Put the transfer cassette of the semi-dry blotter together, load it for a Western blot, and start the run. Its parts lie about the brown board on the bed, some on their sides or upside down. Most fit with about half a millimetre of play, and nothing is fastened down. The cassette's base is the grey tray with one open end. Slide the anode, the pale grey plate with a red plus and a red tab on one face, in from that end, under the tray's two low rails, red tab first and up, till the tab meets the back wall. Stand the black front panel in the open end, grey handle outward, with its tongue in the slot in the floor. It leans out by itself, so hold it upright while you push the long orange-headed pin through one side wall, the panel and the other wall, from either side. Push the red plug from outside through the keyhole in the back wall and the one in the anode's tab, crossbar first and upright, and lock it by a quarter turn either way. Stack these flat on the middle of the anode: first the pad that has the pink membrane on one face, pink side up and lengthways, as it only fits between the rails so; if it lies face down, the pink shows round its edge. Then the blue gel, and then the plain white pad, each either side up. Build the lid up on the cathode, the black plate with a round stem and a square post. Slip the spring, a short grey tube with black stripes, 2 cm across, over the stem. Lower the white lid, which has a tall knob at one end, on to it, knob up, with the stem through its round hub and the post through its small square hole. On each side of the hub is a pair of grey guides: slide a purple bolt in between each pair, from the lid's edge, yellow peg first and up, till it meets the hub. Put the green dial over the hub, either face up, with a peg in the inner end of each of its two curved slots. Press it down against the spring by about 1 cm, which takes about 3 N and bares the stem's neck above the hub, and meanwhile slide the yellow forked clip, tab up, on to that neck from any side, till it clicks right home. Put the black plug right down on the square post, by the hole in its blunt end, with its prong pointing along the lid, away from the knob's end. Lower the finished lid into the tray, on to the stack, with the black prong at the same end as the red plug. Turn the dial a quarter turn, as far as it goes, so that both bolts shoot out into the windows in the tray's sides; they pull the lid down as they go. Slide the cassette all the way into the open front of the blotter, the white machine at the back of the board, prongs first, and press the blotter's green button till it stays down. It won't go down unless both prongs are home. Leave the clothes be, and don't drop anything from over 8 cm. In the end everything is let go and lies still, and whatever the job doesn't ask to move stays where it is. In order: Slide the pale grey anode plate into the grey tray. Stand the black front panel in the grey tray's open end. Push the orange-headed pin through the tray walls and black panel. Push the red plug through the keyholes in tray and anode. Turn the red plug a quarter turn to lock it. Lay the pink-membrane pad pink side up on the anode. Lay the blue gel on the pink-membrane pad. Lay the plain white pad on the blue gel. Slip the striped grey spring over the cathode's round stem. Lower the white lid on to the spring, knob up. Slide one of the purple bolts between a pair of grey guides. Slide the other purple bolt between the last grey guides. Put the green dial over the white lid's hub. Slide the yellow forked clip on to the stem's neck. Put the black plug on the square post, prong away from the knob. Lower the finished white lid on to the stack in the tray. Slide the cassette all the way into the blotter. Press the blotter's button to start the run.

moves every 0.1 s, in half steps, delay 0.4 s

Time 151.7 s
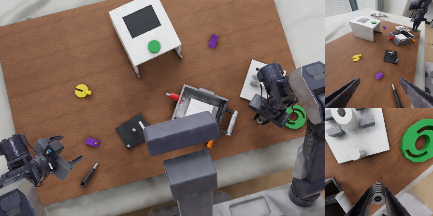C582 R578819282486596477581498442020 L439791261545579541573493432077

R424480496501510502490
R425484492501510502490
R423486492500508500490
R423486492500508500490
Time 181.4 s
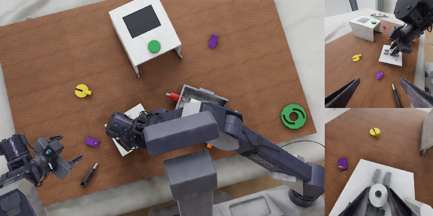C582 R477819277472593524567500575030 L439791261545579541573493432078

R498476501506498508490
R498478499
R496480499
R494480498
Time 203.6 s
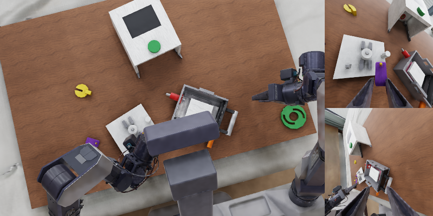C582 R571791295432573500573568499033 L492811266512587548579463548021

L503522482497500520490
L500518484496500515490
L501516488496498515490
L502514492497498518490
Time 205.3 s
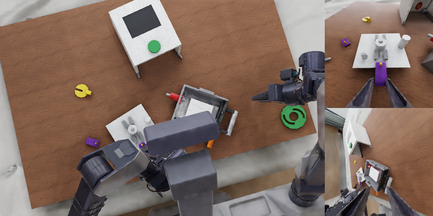C582 R571791295432573500573568499033 L490822258473587542584501554022

hold
hold
hold
hold
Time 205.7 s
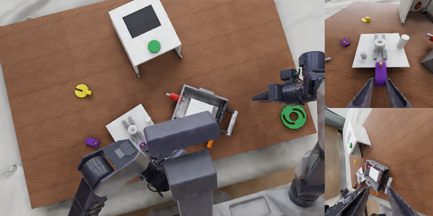C582 R571791295432573500573568499033 L491822258473587542585501553022

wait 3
L498504499
L496510501
L495512503
L494512500
L493508504
L492502508
L491500510
L493500511
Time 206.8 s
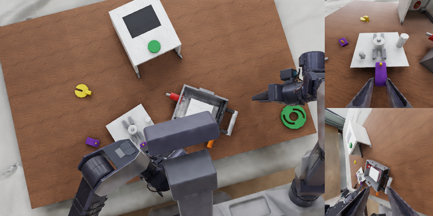C582 R571791295432573500573568499033 L491823258474587542585500552022

L493500512
L493498512
L493498512
L493498512
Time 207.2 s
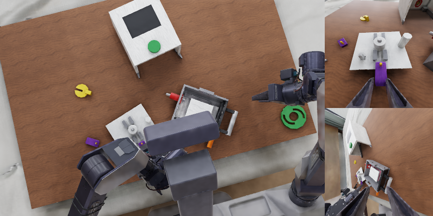C582 R571791295432573500573568499033 L490824260473587542585501552022

L494498509
L497498505
hold
hold
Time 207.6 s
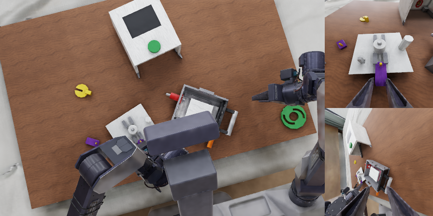C582 R571791295432573500573568499033 L489824261473587542586502552022

hold
L499498502501498498516
L499500502501498498516
L499500502500498500513
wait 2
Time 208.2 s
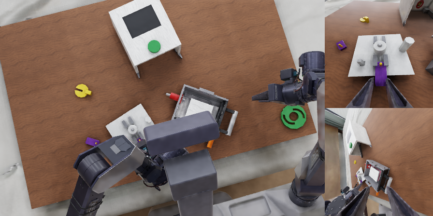C582 R571791295432573500573568499033 L488824262474587542585501552023

hold
hold
hold
hold
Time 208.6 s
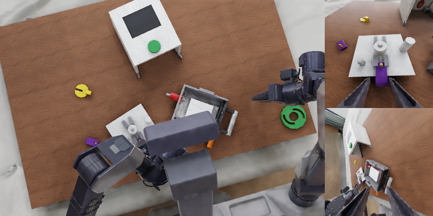C582 R571791295432573500573568499033 L488824262473587541585501553036

L510500486
L522498473
L519500476500504500464
L511502489500506500464
L503500497500502500478
L499502498
hold
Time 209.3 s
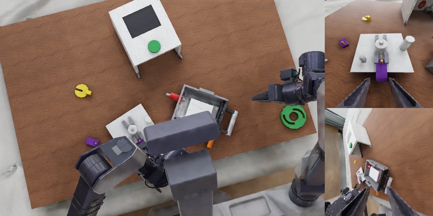C582 R571791295432573500573568499033 L490823260473587541584500554029

hold
hold
L494500509
L485500519
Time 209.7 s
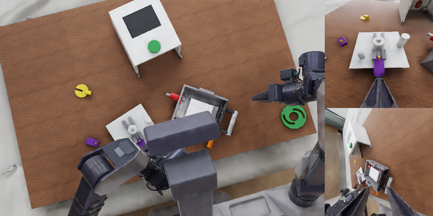C582 R571791295432573500573568499033 L491823259474587542585500553000

L481500524
L481498524
L484498521
L485498519
L491498510
L495498505
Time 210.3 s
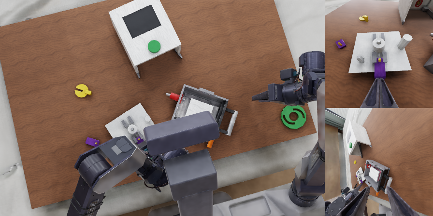C582 R571791295432573500573568499033 L489824261475587541586501552000

L503482497
L508466492
L509470496502500499536
L510482503503500497536
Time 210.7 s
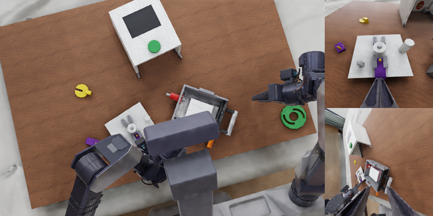C582 R571791295432573500573568499033 L487823264474587542585500552000

L503494503501498498526
L501496502500498500507
L501496504
L501496502
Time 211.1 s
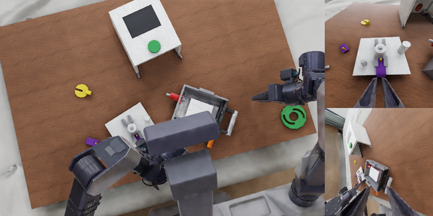C582 R571791295432573500573568499033 L488820263473587541585501552020

hold
hold
hold
hold
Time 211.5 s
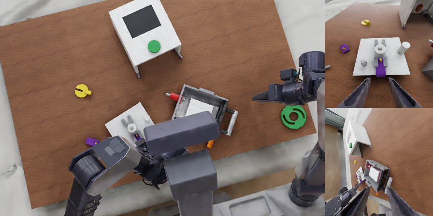C582 R571791295432573500573568499033 L488820263473587541585501553036

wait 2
L499518498
L497536495
L496532493
L492520490495502505464
L495508495497500503464
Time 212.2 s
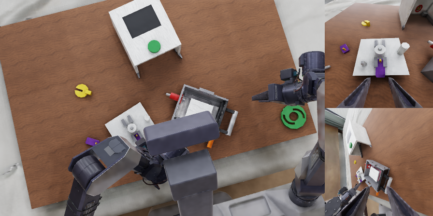C582 R571791295432573500573568499033 L488819264474587542584499554036

L497506497498500501478
L498506499
L498506499
L498504499
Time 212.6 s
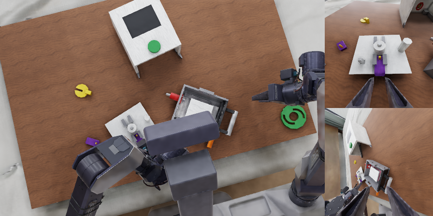C582 R571791295432573500573568499033 L488823262474587542585500553012

hold
L495500509
L489498518
L490496520
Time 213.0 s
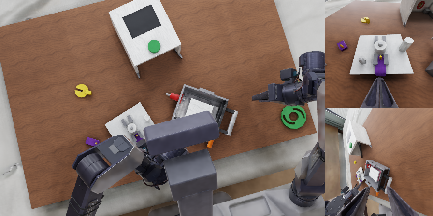C582 R571791295432573500573568499033 L488823262473587541585501553000

L493496519
L496494514
L497496510
L502480501
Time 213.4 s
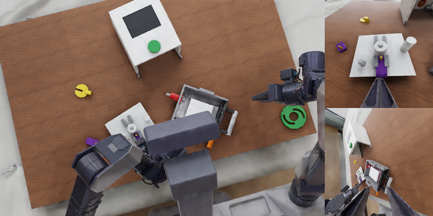C582 R571791295432573500573568499033 L486824264473587540585503553000

L508462494
L509468496504500499536
L510482501505502497536
L502494501502500499526
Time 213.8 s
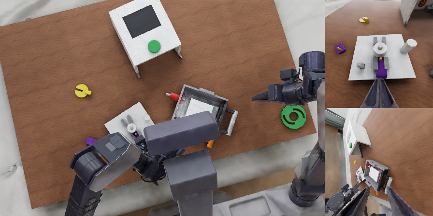C582 R571791295432573500573568499033 L486823265473588540585502553000

L500496500501500498507
L500496500
L499494502
hold
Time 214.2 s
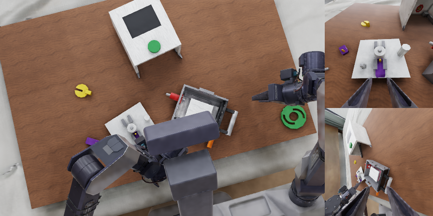C582 R571791295432573500573568499033 L487820264473587541585501553032

hold
hold
hold
hold
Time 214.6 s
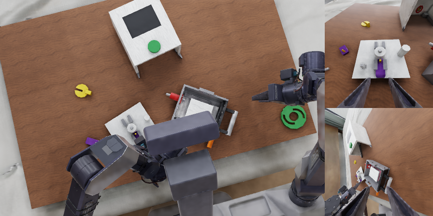C582 R571791295432573500573568499033 L487819264473587541585501553036

L498488499497494497500
L496478499496490493500
L482470506493480488500
L465470507490472485500
L443474512490470483500
L428480512490470483500
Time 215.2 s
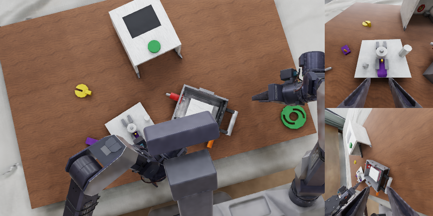C582 R571791295432573500573568499033 L486818264473588539584501555036

L446486508494478490500
L444490508494480492500
L437496504491478487500
L434498505492478492500
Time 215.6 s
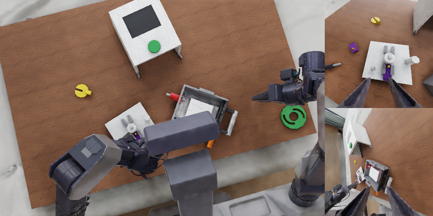C582 R571791295432573500573568499033 L480814264478594528574497567036

L436498508494478490500
L430504506491478487500
L434504505492478492500
L444506508494478492500
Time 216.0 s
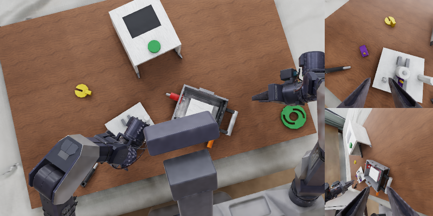C582 R571791295432573500573568499033 L467812265482597519561496579036

L455510506492482490500
L455510506494482492500
L465506505495486495500
L474508503495488495500
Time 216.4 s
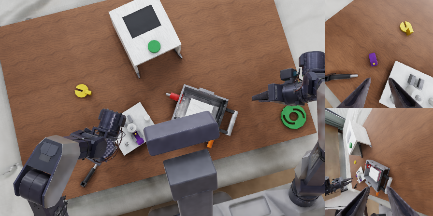C582 R571791295432573500573568499033 L457813266488599512552496585036

L480512505495488495500
L482514504495488497500
L485514500495488497500
L488514499495490497500
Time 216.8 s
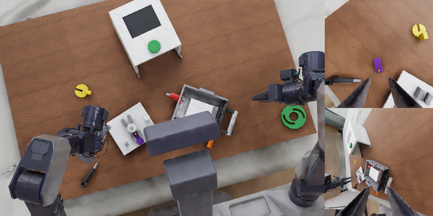C582 R571791295432573500573568499033 L450815266494600506543497590036

L490514499493490494500
L492516500493488494500
L494514500495490497500
L496510499496494499500
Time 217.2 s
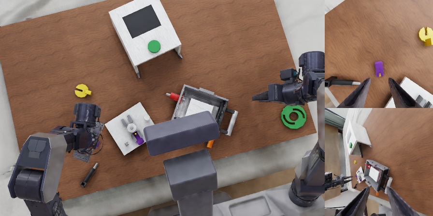C582 R571791295432573500573568499033 L448817267496600504537498593036

L498506499
hold
hold
hold
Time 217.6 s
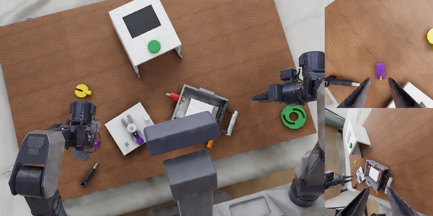C582 R571791295432573500573568499033 L447819267499600500532500595036

hold
hold
hold
hold
L500516500
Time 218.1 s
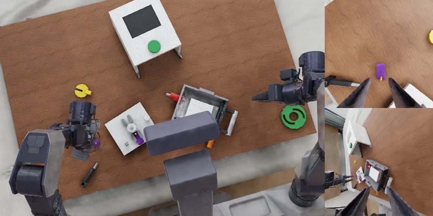C582 R571791295432573500573568499033 L446819267499600500531501595036

L500528500
L499530498
L500526494
L501520496
L501518498
L501518498
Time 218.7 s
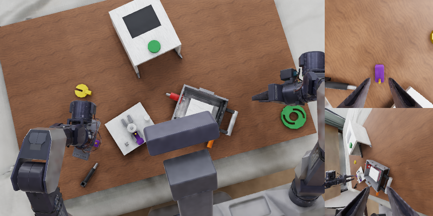C582 R571791295432573500573568499033 L446822267499600500530500595036

L499514498
L499514496
L501514498
L501510498
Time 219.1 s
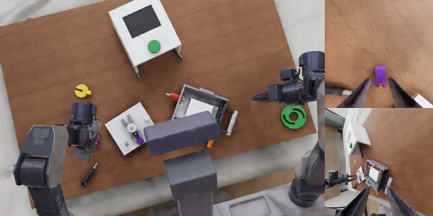C582 R571791295432573500573568499033 L446826267499600500530500595036

L501506498
hold
hold
hold
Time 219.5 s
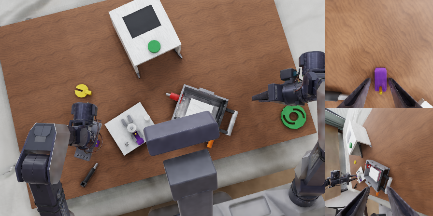C582 R571791295432573500573568499033 L446828267499600500530501595036

L501500498501502498464
L500500500501502498464
L498500499502500501478
L498500499502500501479
L500500500500500500479
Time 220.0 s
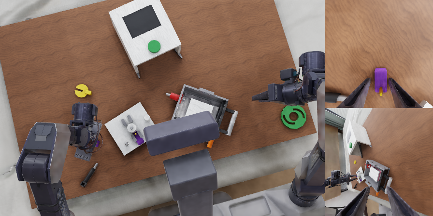C582 R571791295432573500573568499033 L447829267500600500531501595022

hold
hold
hold
hold
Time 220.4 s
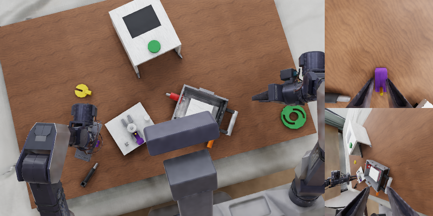C582 R571791295432573500573568499033 L447829267500600500531500595022

L502478501
L503458503500502500490
L509450519504516499490
L515450529506526500490
L532460542504532499490
L546466554504536499490
L536480543504524499490
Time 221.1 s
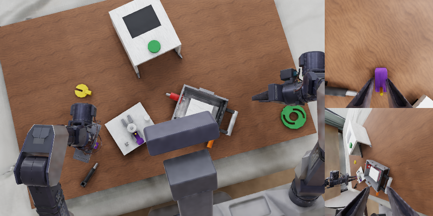C582 R571791295432573500573568499033 L446825266500600497533503594022

L537492539500520500490
L544494545498526499490
L550494553502526499490
L546502545500524500490
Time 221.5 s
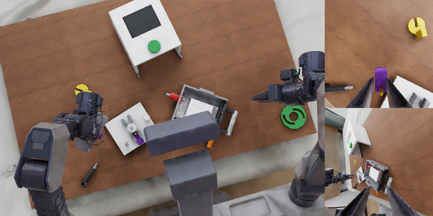C582 R571791295432573500573568499033 L451818274500600501552500586022

L542506542500524500490
L539508540501522498490
L529506524500516500490
L524510519500514500490
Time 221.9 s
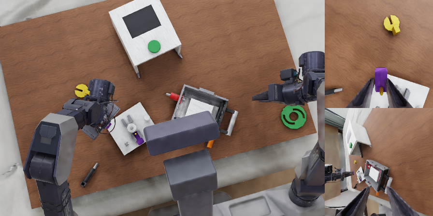C582 R571791295432573500573568499033 L458816282499600500564500577022

L523512516500516500490
L519512515500516500490
L516510510500512500490
L516508510500510500490
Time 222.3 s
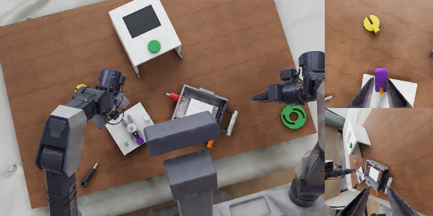C582 R571791295432573500573568499033 L464817289499600500574500567022

L512504507500508500490
L509508505502508499490
L507510504502510499490
L509512505500512500490
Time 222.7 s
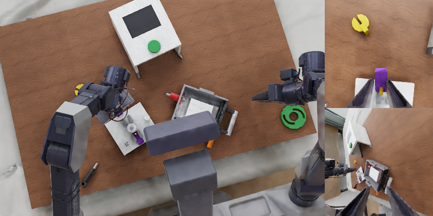C582 R571791295432573500573568499033 L467820292499600500580501560022

L507508504500508500490
L506504502
L504500501
L504498501
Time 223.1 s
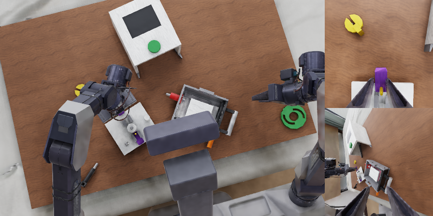C582 R571791295432573500573568499033 L468821292500600500583500555022

L504498501
L504498501
L504498501
hold
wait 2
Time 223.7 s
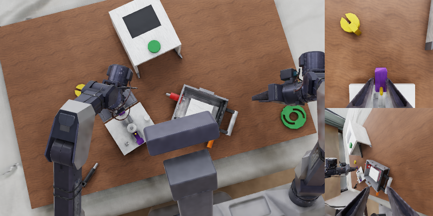C582 R571791295432573500573568499033 L468822293500600500584500554022

hold
L500496500504498501490
L499494498508496502490
L499494496
L498494499
L498496501
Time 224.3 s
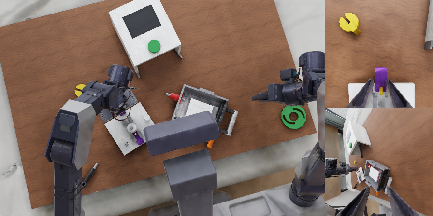C582 R571791295432573500573568499033 L469822293500600501585500553022

hold
L499504498
L501510498499498502490
L502508492
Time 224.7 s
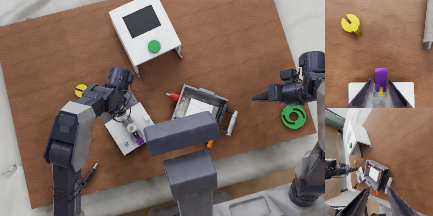C582 R571791295432573500573568499033 L469822292499600503584499554022

L506504491
L507502488
L507502489
L507502489
L508498492
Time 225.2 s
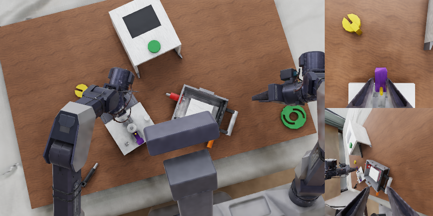C582 R571791295432573500573568499033 L469823291498600504584500555022

L507498489
L507498489
L504498493
hold
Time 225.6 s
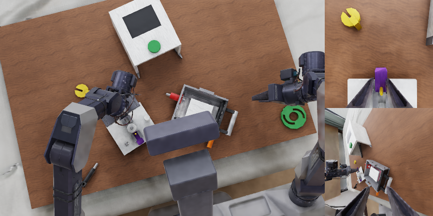C582 R571791295432573500573568499033 L470823289498600503584500555022

hold
hold
L500500500500500500516
L500500500501500498516
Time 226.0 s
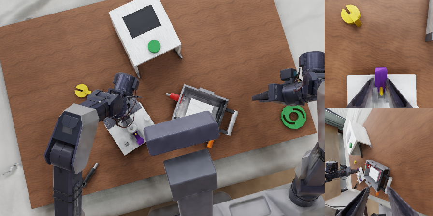C582 R571791295432573500573568499033 L471823288498600503584500554022

L500500500500500500513
hold
hold
hold
hold
